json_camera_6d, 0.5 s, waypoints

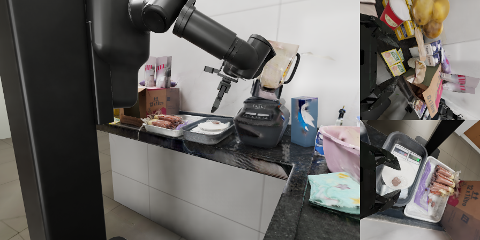R 167 -39 1067, -36 89 28, 21 -21 95, 70. L -518 -148 1318, 75 48 46, 44 17 -88, 95. Camera 299, 0 -98 -21
{"right": {"position": [0.167, -0.039, 1.067], "rotation": [-0.907, -0.405, 0.111, 0.210, -0.210, 0.955], "gripper": 0.070}, "left": {"position": [-0.518, -0.148, 1.318], "rotation": [0.499, -0.863, 0.083, 0.435, 0.167, -0.885], "gripper": 0.095}}

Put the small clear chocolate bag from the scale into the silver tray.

{"right": {"position": [0.169, 0.008, 1.084], "rotation": [-0.906, -0.403, 0.125, 0.223, -0.205, 0.953], "gripper": 0.070}, "left": {"position": [-0.518, -0.148, 1.318], "rotation": [0.499, -0.863, 0.083, 0.435, 0.167, -0.885], "gripper": 0.095}}
